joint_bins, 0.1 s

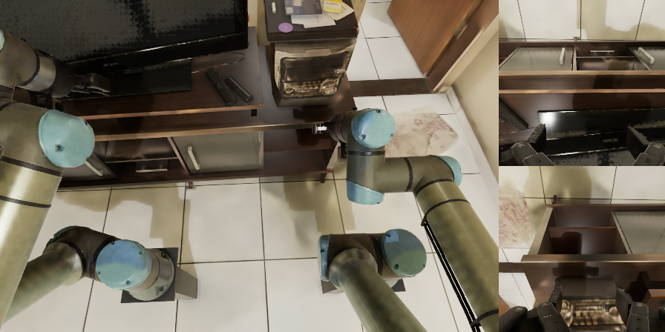R joints 90 -127 142 -141 -90 0, 362 -220 693, 58 0 -81, -1 100 0, 62. L joints 71 -127 111 -103 -82 -16, 371 407 874, 49 -1 -87, 0 100 -1, 87. Camera -129 24 1408, 46 0 -89, -4 -100 -2

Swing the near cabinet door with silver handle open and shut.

147 148 132 104 117 143 179 128 128 128 128 128 128 254
